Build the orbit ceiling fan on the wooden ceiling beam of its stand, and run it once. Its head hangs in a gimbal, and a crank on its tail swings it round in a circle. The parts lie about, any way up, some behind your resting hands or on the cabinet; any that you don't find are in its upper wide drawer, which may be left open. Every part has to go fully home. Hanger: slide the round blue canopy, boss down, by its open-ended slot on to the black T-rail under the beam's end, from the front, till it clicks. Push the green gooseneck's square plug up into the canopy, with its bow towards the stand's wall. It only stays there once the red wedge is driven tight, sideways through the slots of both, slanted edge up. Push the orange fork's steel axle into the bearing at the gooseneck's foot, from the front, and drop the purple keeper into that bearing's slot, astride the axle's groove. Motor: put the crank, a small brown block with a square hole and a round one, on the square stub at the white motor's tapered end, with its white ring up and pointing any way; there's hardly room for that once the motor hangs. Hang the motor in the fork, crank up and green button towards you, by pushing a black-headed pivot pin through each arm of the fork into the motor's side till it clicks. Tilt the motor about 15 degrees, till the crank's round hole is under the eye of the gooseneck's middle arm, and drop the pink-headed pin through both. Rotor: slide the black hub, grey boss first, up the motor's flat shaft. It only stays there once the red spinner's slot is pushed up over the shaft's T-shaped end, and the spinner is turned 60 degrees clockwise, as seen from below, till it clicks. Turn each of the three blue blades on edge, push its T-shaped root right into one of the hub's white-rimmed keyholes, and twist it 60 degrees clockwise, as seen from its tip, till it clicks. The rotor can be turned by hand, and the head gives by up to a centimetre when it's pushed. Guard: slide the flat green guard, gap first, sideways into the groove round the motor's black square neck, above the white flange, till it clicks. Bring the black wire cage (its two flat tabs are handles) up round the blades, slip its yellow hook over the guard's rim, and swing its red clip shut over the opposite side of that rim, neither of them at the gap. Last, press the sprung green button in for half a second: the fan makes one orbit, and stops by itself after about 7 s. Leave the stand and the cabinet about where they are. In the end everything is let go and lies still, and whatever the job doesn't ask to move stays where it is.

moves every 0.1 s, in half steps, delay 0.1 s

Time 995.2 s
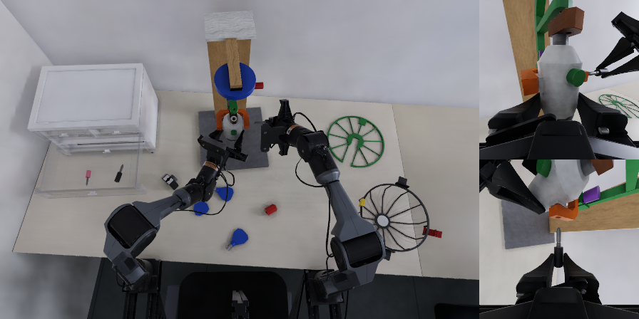C568 R527703364467568565496430571016 L498710363542501591591498458058

R480496495
R486496497
R490496499
R490496499
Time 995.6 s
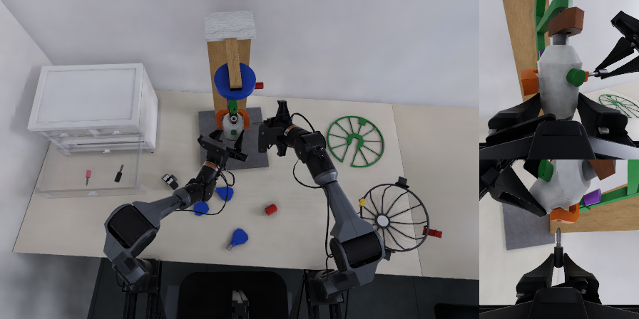C568 R526703364467569565496430572016 L498710363542501591591498458058

R490496499
R490496499
R490496499
R490496499
R492496500
R496496502
R498496502
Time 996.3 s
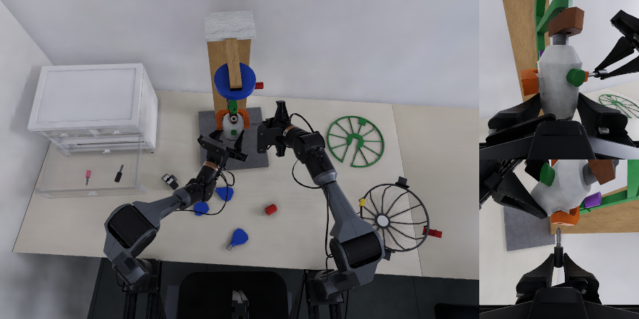C568 R524703363467569565496430572016 L498710363542501591591498458058

R498496502
R498496502
R498496502
R498496502
R498496502
R498496502
R500496502
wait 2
R500498502
R500496504
R500496504
hold
R500504502
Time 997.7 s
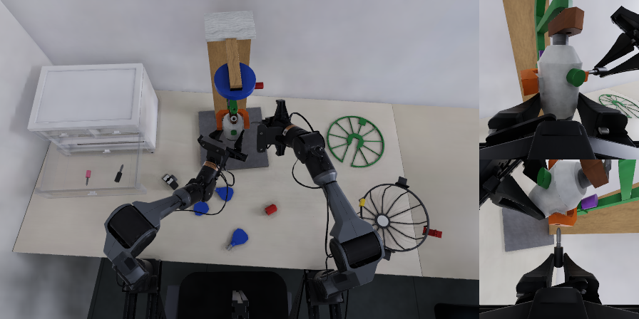C568 R524702364466568566496429571016 L498710363542501591591498458058

R500506500
R500506500
R500506500
R500506500
R500506500
R500506500
R500504500
R500504500
R500504500
R500504500
R500506500
R500508500
R500508500
R500508500
R502508500
R502508500
R502508500
R502508500
R500508500
R500508500
R502508500
R502508500
R502508500
R502508500
R500508500
R500506500
R500504500
R500504500
R500504500
R500504500
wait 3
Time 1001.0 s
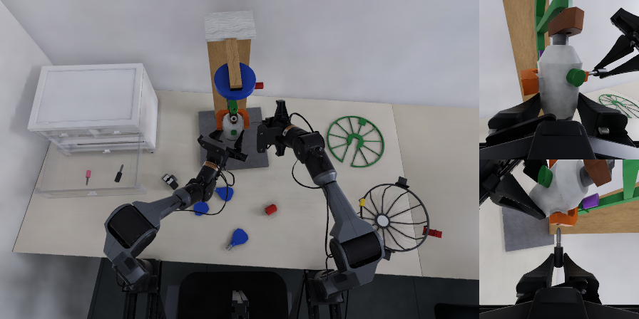C568 R524703364467568565496430571016 L498710363542501591591498458058

R496500500
R492500499
R486498499
R486496499
R484494499500502504500
R482492501
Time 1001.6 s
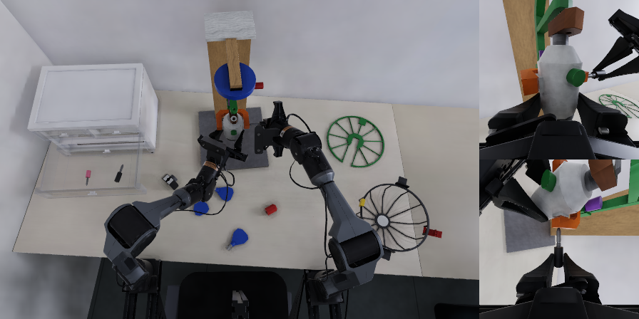C568 R523704363467568565495430571016 L498710363542501591591498458058

R478492499500500506500
R480492499
R488494501
R490496501
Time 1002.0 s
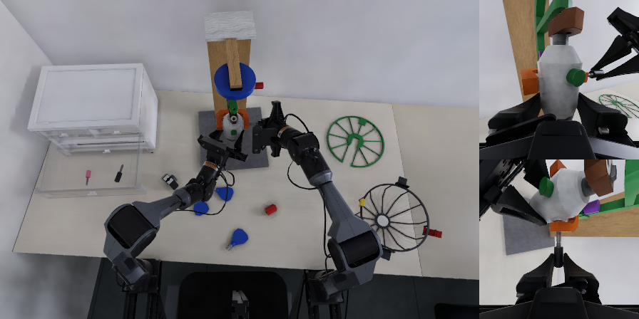C568 R521703363466568565497430571016 L498710363543501590590498457058

R494496500
R494496500
R494496500
R494496500
R494496500
R494496500
R494496500
R496496500
R498496500
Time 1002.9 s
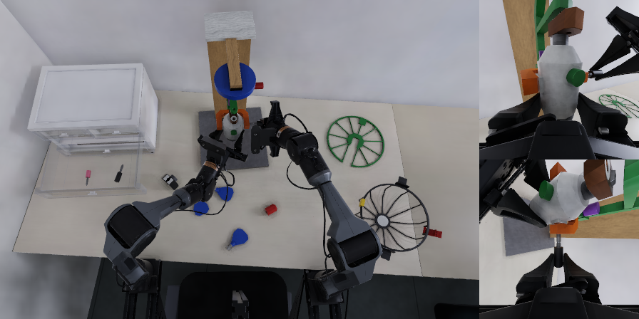C568 R520703363466568565497430571016 L498710363543501590591498457058

hold
hold
hold
hold
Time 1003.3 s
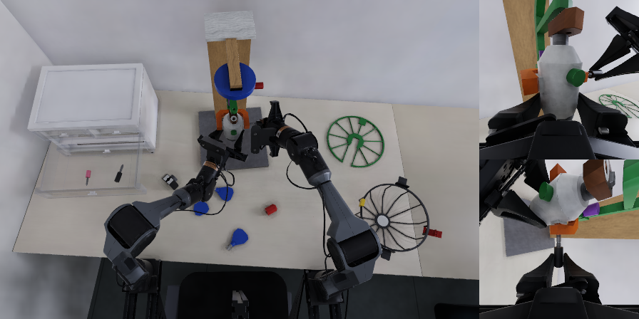C568 R520703363466568565497430571016 L498710363543501591591498458058

R490496499
R480496499
R472496498500500502500
R474496498
R478496499
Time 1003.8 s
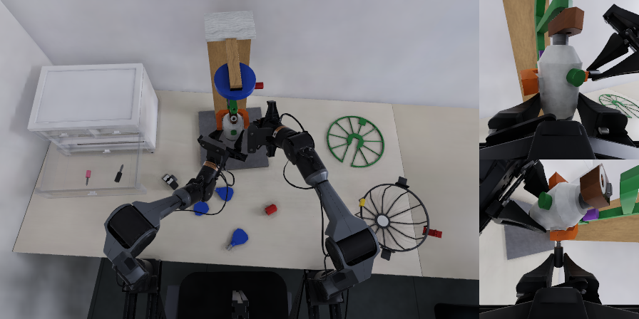C568 R517703363465568565498431572016 L498710363543501591591498458058

R478494497
R478494499
R480494499
R482494499504498500500
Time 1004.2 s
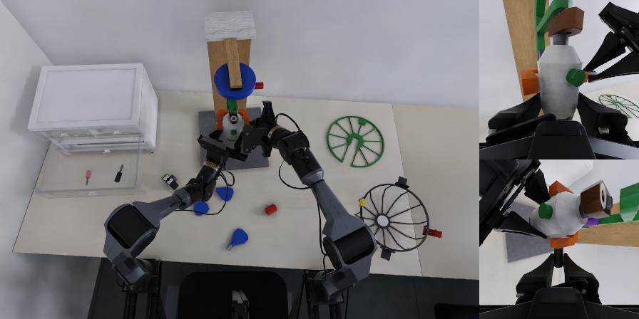C568 R514703363466568564498431572016 L498710363543501591591498458058

R484494499
R484494499
R484496499
R484494499
R484494499
R484494499
R484494499
R484494499
R484496499
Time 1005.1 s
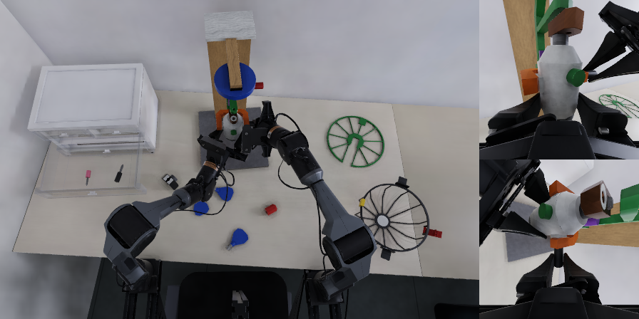C568 R514703363466568565498431572016 L498710363542501591591498458058

R486496499
R486496499
R486496499
R486496499
R486496499
R486496499
R486496499
R488496499
R488496499
R488496499
R488496499
R492498500
R498500502500500502500
R504500502
R506502504500500500500
R506502504
R506502502
R506502502
R504502502
R506502502
R506502504
R504502502
R504502502
R506502504
R506502502
R506502502
R504502502
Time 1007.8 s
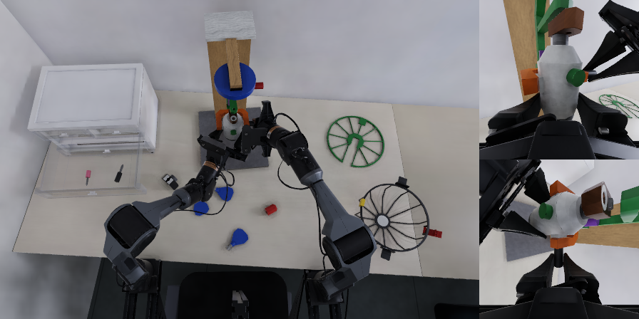C568 R514703363467568565497430572016 L498710363542501591591498458058

R504502502
R502502502500500500490 L500500500500500500490
R500502500
R500502500500500500515
R500502500500500500515
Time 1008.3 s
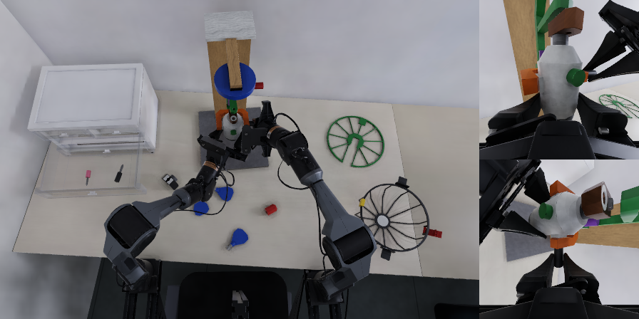C568 R514703363466568565497430571017 L498710363542501591591498458058

R502502500500500500510
R520508503
R520508503
R520508503
R518508503
R518508503
R520500495 L498502500
R525492488 L496504500
R530482474 L496504500500500500517
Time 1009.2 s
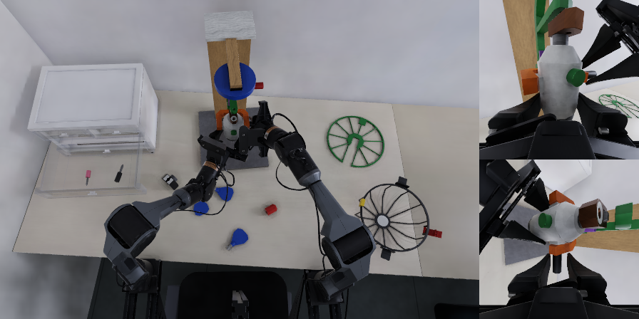C568 R511702363464567566497429570029 L498710363543501590590498457058

R536470462 L496502500500500500517
R540472459496506498540 L498506500498500500510
R542480463498510500540 L504528500492502504500
R541504475500516508535 L501530488492502504500
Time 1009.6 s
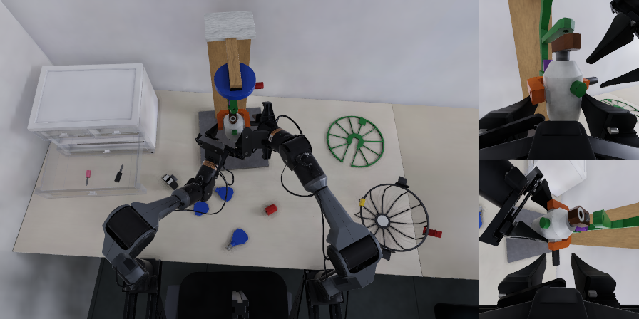C568 R513696358463565567499428569054 L497706363542496591591498458074

R537520488505522514517 L499530478490502505500
R532532494511524523506 L492530462490504505500
R528534494516526529500 L485532449490504505500
R517534481514518535500 L476544443487502509500
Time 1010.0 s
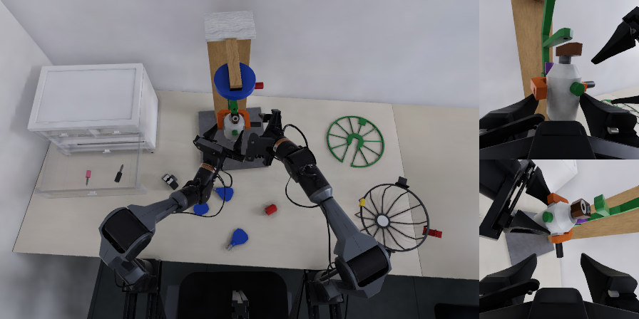C568 R517699356464559573515427566080 L495704360542494591591498458074

R510530469512512539500 L472554442481502513500
R504526464510506539500 L459570446469502522469
R502522464509506542500 L447584453462502532469
R504512476506504528500 L462586466464504530483
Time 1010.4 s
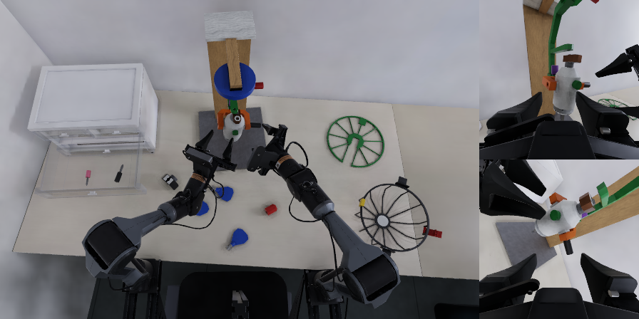C568 R516706350457543579539429559080 L486703351541498591591499459045

R503510480504502528500 L455592493458504533500
R499512480502500532500 L447592513452502533500
R499512482502498526500 L459588511456504531500
R497512486500498524500 L459578515458504529500
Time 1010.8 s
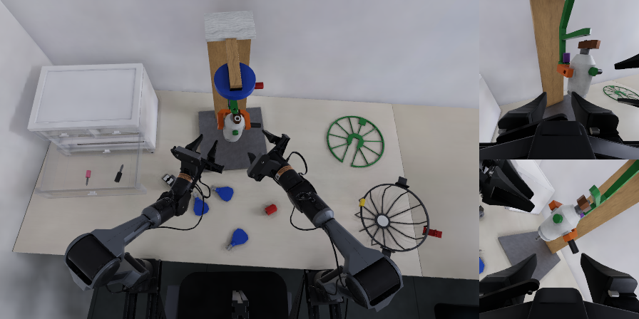C568 R514707347451533581551436557080 L476708353537517591593502462044

R500508492500502524500 L451570519458502527500
R500512494498504526500 L441568524458500527500
R500516498496504526500 L435568518456498527500
R498518502494504526500 L431568510455498525500
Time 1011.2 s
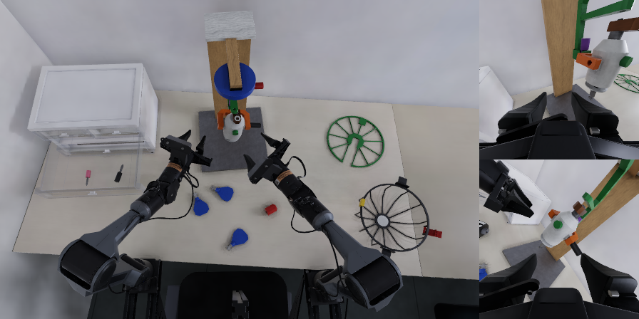C568 R512707346447524581561445556080 L466711358532532589593506465044

R496518504494504526500 L426566505455498525500
R500518504493504516500 L452562495463500518500
R500518504493504516500 L447558487461498516500
R498516506491502521500 L437556484459498517500
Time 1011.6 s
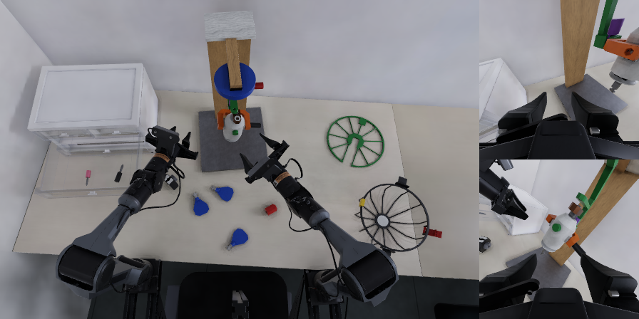C568 R510707347445517582569455556080 L455713361525545586594510467044

R497516508492502525500 L421556483455496517500
R500516506493502516500 L451554481463502512500
R500518504493502514500 L454554473462500508500
R500518504491502519500 L448552465461500510500
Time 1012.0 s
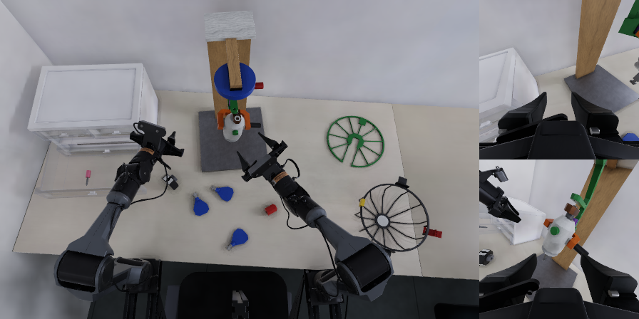C568 R509707348444512582575465557080 L443714361518555582595513471044

R498518506490502525500 L432550462457496511500
R502518504491500517500 L454548467462500508500
R502516504493500516500 L453548461462498506500
R502516504493500518500 L447546453460496506500
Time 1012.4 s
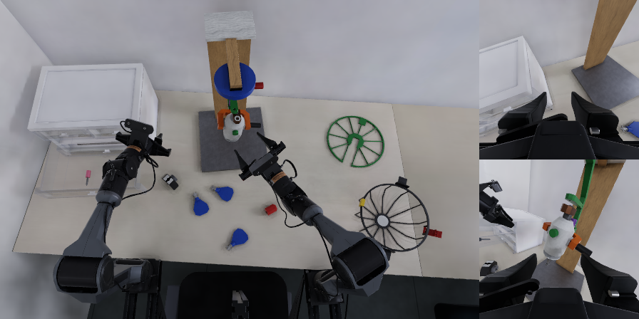C568 R507707349442506582579479557080 L431714359511564576595514474044

R500518504491500523500 L434544446456494509500
R504518502493500514500 L455544455462498506500
R504518502491500515500 L457544451462496504500
R504516502491500519500 L450542443460494502500
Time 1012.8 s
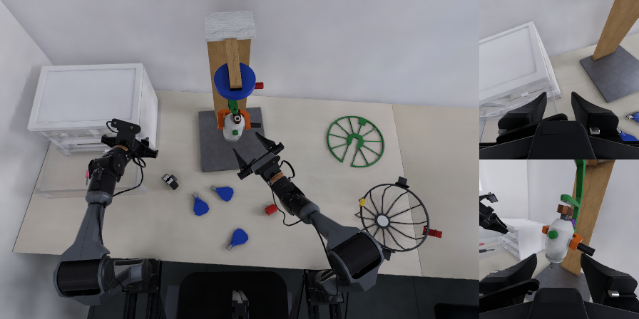C568 R506707349441501581581489558080 L421714355505571570596516477044

R502518504489500523500 L438538436456490503500
R504518502491500515500 L461538446462494502500
R506516502494500506500 L462538440462494500500
R508516500 L458536431460492501500
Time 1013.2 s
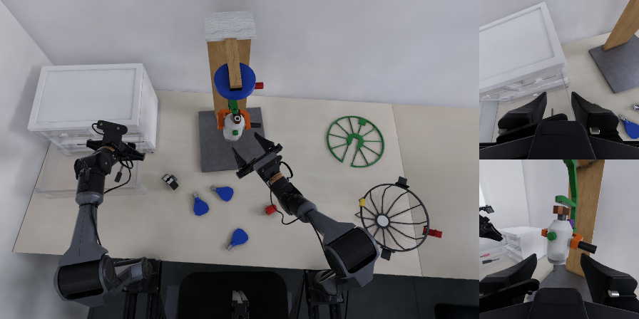C568 R505707350441496581581502559080 L411714349498579561597517481044

R508518500 L447534421456488499500
R508518500496502494500 L447542415450488497500
R510518501496502494500 L448550413446486495500
R510520501496502494500 L470550430453492493500
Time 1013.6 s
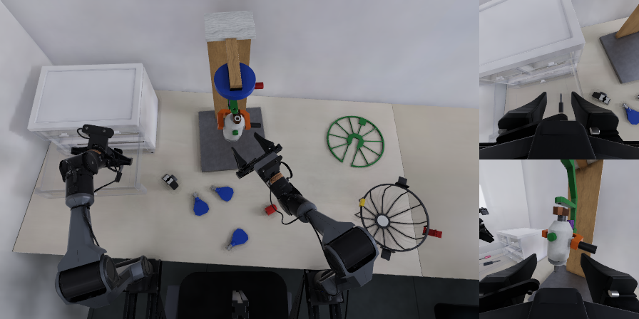C568 R505707349441495581581502559080 L400713340491586550598517488044

R510518501496502494500 L482568441451496489500
R510518501496502494500 L491584450449498485500
R510518501496502494500 L497582456451500485500
R510518501496502492500 L506578462455502485500
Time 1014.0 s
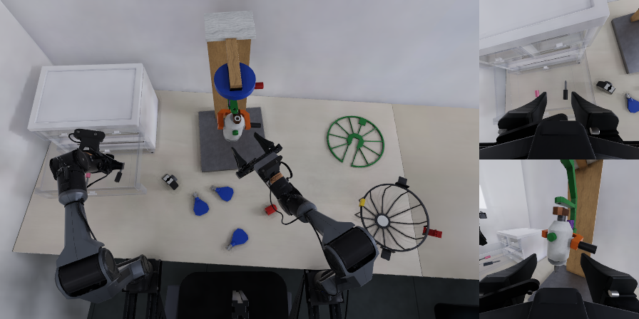C568 R505707349441495581581503559080 L395719336492593536599513490044

R510518501496502492500 L514572467461502484500
R508518500496500494500 L516568471463504486500
R506516500496500494500 L516564471465504486500
R506514500496500494500 L518558469467504486500
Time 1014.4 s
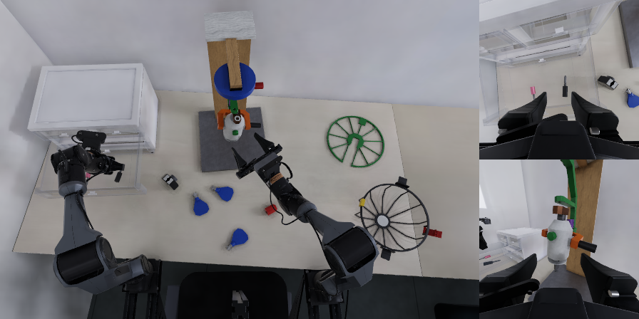C568 R505708349441496581581503559080 L395725336494596528599509490044

R506514502498502494500 L518556469469504486500
R506514502498502494500 L518552469469504488500
R506514502498500494500 L518552469469504488500
R508514501496500494500 L520550469469504486500
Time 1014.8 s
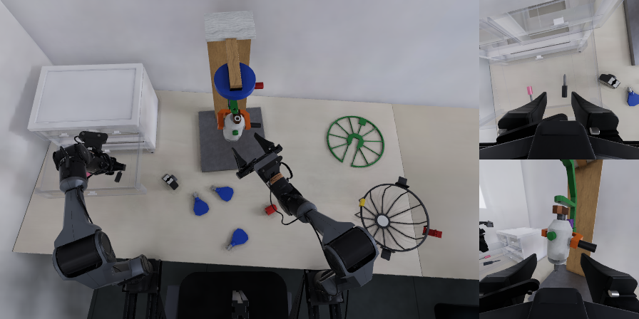C568 R505708349441496581581503559080 L395728336496597524599507489044

R506514502496500494500 L520544469471504488500
R506514502498500494500 L520538469473504490500
R506514502498500494500 L520536469475504490500
R506514502498502494500 L518534467475504490500
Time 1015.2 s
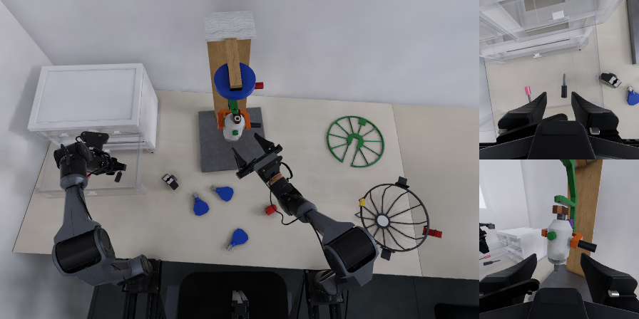C568 R505708349441496581581503559080 L395730336497597522599506489044

R506514502498502494500 L518534467475504490500
R506514502498500494500 L520534467475504490500
R506514502498500494500 L520534469477504489500
R506514500496500494500 L520534469477504489500
R506514502498500494500 L520534469475504490500
R506514502498500494500 L520534469475504490500
R506514502498500494500 L520534469477504489500
R506514502498500494500 L520534467477504489500
R506514502498500494500 L520534467477504489500
R500500500500500500500 L500500500500500500500
hold
L504506494
L509518483488502495500
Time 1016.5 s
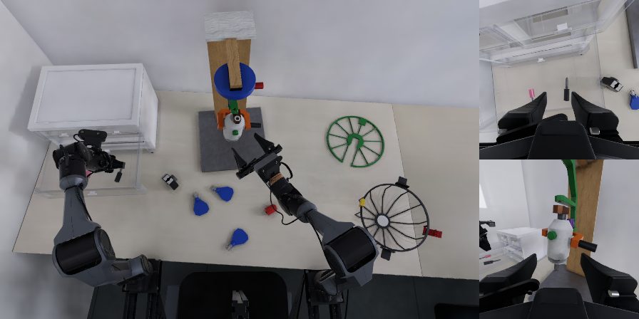C568 R505708349441496581581502559080 L393727339494596529599509490044

L513526477484502493500
L513524477484502493500
L514528473481502491500
L518532469477504491500
L520536467475504490500
L522536465475504490500
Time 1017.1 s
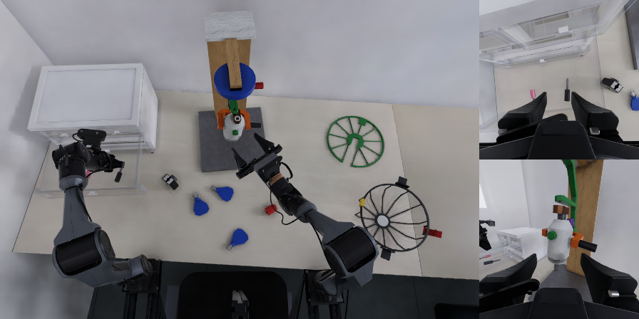C568 R505708349441496581581502559080 L393727338495596527599508490044

L518536469477504489500
L516534473479502491500
L516532473479502491500
L516532475481502491500
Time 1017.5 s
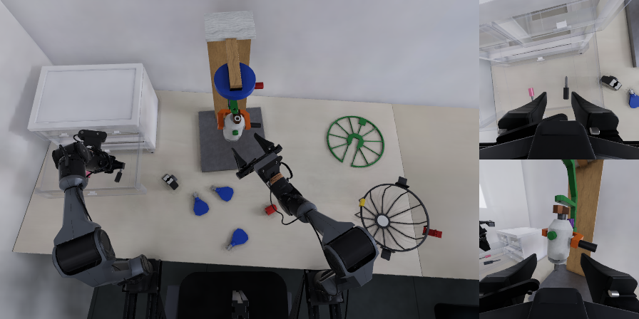C568 R505708349441496581581503559080 L394727337495597526599508490044

L516532475481504491500
L516532475481504491500
L516532475481502491500
L516532475481502491500
L516532475481502491500
L516532475481504491500
L516532475481504491500
L516532475481502491500
L516530475481502491500
L500500500500500500500
hold
L502504498
L505510490494502496500
L509516485490502497500
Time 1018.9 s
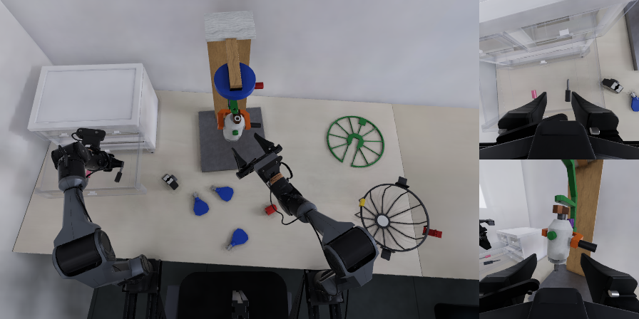C568 R505708349441496581581503559080 L393726339494595529599510490044

L509516485490502495500
L511518485490502495500
L511518485488502495500
L511518485488502495500
L511518485490502495500
L511518485488502495500
L511520485488502495500
L511518485488502495500
L511520483488502495500
L511520483488502495500
L511520483488502495500
L511520483488502495500
L511520483488502495500
L511518485490502495500
L509516487490502497500
